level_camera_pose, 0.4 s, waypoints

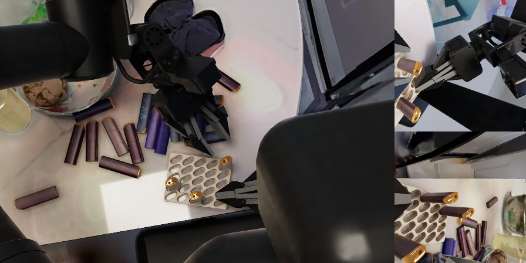R 52 844 79, -83 56 -4, -5 -1 100, 0. L 27 785 166, 53 59 -61, -68 -14 -72, 33. Camera 874, 0 97 22, 100 0 0
R513711270417556496495499600000 L507696292553559439432486428033

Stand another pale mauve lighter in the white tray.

R514713269418558496495500600000 L500694292559571461470474408034
